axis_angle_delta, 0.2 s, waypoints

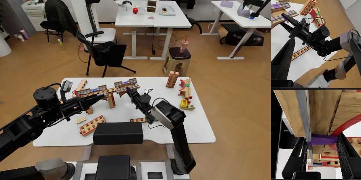R 425 -31 166, 81 58 1, 2 -1 -100, 38. L 231 93 370, 62 -76 -19, -52 -58 63, 83. Camera -86 -54 804, 62 -4 -78, -4 -100 1

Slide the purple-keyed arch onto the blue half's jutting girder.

right position: -0.1 0.3 -0.3; rotation: -0.49 0.58 0.65 0.6; gripper: 0.0
left position: 0.0 0.0 0.0; gripper: 8.3
